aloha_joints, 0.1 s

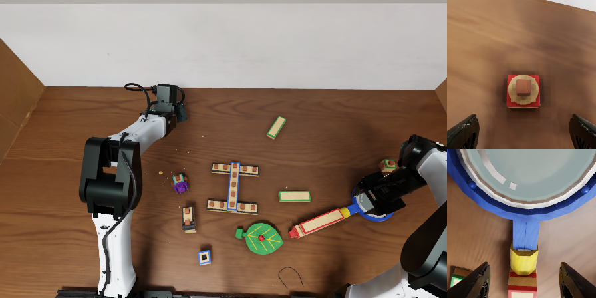R joints -27 107 75 -68 -9 38, 272 -368 70, -7 22 -97, -92 -40 -2, 48. L joints -7 134 98 -10 -15 -18, 602 235 48, 68 20 -70, 29 -96 1, 63. Camera 54 4 754, 49 3 -87, 3 -100 -2
[-0.124, 2.344, 1.703, -0.178, -0.268, -0.307, 0.70, -0.474, 1.864, 1.312, -1.190, -0.158, 0.656, 0.53]

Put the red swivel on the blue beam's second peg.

[-0.118, 2.346, 1.693, -0.168, -0.257, -0.296, 0.72, -0.474, 1.864, 1.312, -1.190, -0.158, 0.656, 0.54]
